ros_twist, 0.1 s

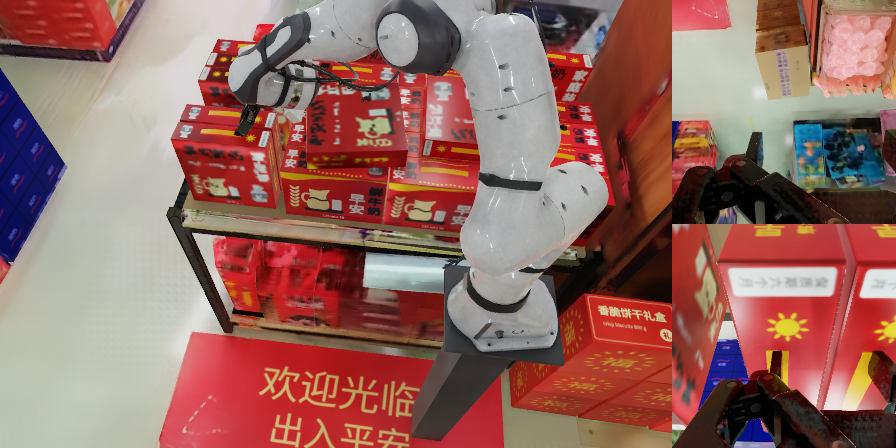R 604 -672 259, 49 -3 -87, 0 100 -3, 66. L 345 325 565, 45 1 -89, 0 100 2, 88. Camera 247 197 1136, 7 -56 -83, -99 -13 0

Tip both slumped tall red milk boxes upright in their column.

right_twist: {linear: {x: -0.010, y: 0.000, z: 0.080}, angular: {x: 0.00, y: 0.00, z: 0.00}}
right_gripper: {position: 0.066}
left_twist: {linear: {x: 0.000, y: 0.000, z: 0.000}, angular: {x: 0.00, y: 0.00, z: 0.00}}
left_gripper: {position: 0.088}
